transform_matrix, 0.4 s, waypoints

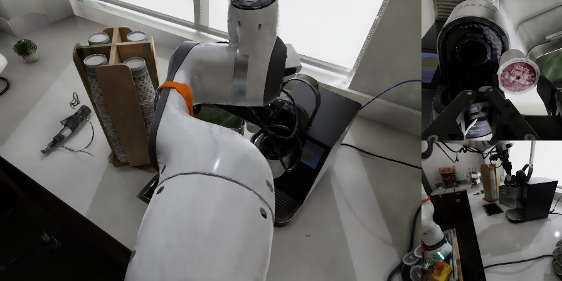R 660 101 384, 31 -3 -95, 19 98 3, 49. Camera 139 -6 866, 61 27 -75, 41 -91 0
matrix: -0.931 0.188 0.313 0.660 0.187 0.982 -0.034 0.101 -0.314 0.027 -0.949 0.384; gripper: 0.049

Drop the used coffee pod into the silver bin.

matrix: -0.881 0.036 0.472 0.681 0.034 0.999 -0.012 0.164 -0.472 0.005 -0.882 0.370; gripper: 0.035
